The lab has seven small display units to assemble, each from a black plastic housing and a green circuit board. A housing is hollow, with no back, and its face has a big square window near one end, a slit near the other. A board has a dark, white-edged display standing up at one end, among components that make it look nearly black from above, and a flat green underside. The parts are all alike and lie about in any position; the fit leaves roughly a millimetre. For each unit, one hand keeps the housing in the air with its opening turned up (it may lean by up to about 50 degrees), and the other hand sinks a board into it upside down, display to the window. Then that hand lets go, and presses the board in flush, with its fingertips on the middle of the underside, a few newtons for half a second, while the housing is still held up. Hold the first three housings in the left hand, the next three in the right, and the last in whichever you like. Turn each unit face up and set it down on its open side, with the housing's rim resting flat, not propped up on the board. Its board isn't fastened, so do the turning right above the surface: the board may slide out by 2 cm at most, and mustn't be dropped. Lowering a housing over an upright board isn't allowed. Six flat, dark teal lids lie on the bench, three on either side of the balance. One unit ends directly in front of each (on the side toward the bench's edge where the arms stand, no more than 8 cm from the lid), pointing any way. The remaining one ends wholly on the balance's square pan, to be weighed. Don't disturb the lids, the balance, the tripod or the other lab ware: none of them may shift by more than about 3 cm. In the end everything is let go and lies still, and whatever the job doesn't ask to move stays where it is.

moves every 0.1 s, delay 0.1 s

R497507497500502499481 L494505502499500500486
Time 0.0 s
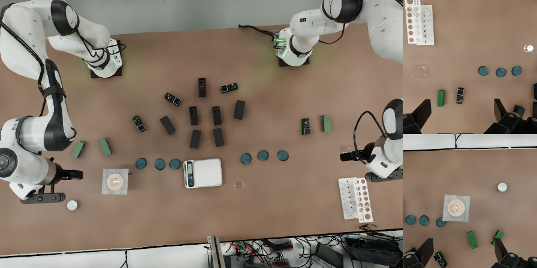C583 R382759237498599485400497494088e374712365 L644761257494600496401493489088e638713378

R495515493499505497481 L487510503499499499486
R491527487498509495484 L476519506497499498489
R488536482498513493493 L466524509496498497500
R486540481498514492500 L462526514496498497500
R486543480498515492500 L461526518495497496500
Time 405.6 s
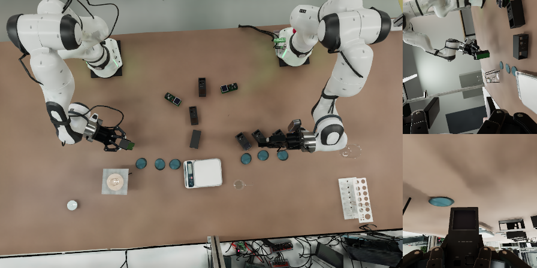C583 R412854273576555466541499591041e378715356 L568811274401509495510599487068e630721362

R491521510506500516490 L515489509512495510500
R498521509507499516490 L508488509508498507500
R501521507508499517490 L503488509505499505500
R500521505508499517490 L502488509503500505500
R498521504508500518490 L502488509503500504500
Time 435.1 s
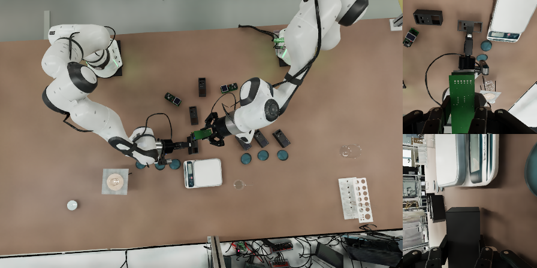C583 R493872275588547508454589495044e384748318 L506786280440579487521500402035e612714385

hold
hold
R499501500501501501514
hold
hold
R499500500501501500496
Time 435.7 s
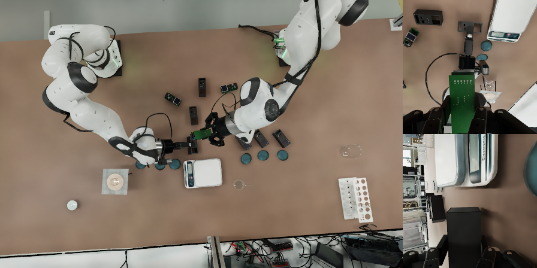C583 R494872275588547507454588495054e384748318 L506786280440579487521500402035e612714385

R496503500500500501491
R496503500500500501491
R497499500
R497499500
R497500500
R497500500
R497500501
R497500501
R497500501
R496500500
R494500500
R491500500
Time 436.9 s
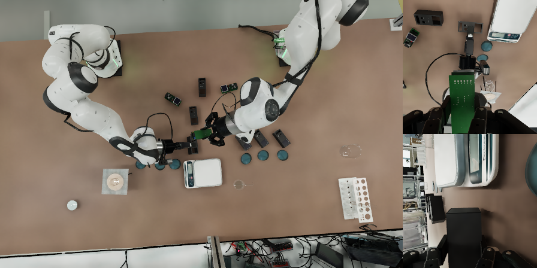C583 R494873275588547507453588495048e384748318 L506786281440579487521500402035e612714385

R488500500
R485500500
R482500500
R480500501
R478500502
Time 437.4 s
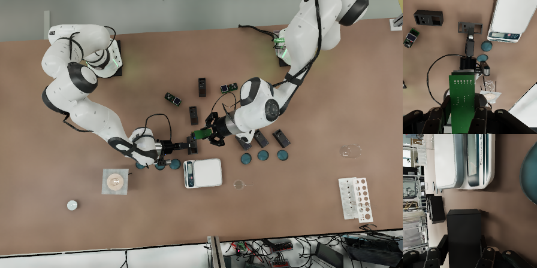C583 R492873274588547507453588495048e384748318 L506786281440579487521500402035e612714385

R478499503
R477498504
R476496505
R475493505
R474490506
